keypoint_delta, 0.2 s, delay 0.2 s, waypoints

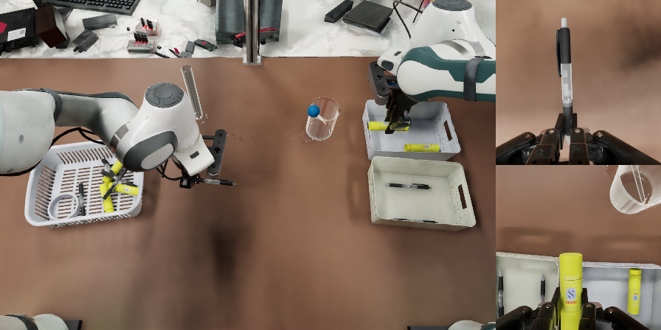R 378 759 534, -1 99 -10, 4 10 99, 23. L -158 820 407, 1 100 -1, -14 -1 -99, 10. Camera 937, -2 88 48, 100 2 0

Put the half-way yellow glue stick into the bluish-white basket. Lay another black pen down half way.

R559570539503503525501497479 L601530490502500509494500491
